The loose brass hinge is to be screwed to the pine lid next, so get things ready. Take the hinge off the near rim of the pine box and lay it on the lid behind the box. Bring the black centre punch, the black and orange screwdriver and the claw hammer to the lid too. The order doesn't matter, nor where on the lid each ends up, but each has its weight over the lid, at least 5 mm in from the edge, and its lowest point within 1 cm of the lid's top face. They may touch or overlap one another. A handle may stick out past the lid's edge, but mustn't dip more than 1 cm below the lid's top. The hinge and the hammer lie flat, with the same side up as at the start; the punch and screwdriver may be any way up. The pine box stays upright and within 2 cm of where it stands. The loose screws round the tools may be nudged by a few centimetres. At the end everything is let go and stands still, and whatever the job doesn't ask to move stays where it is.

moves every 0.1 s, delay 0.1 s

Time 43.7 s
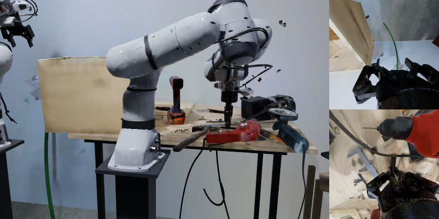C512 R573598603500600500470500405016e552491492 L331508634509590543402500520088e311462486

R488480507
R491467509
R495465508
R498473507
R500489503
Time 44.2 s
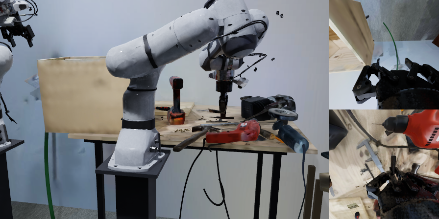C512 R568587607501600500470501405016e550486493 L331508634509590543402500520088e311462486

R500497501
hold
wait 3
R494500509500499501490
R489500519499499502490
R479498538498499502490
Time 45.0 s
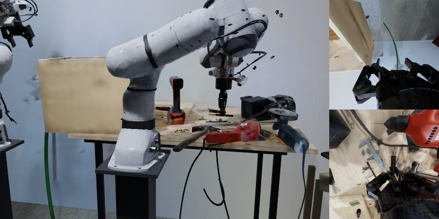C512 R567584609500600501470501404016e550486494 L331508634509590543402500520088e311462486

R474497551497498502490
R469497560498498502490
R470498560498498502490
R470498558498498502490
R469498558497498501490
